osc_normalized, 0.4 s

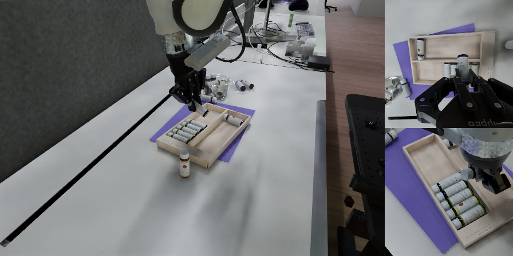R 605 90 131, -19 -15 -97, 26 95 -19, 23. Camera 371 687 478, 31 -77 -55, -93 -37 0

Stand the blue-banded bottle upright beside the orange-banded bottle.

[-0.099, 0.475, 0.119, -0.243, -0.527, 0.062, 0.99]
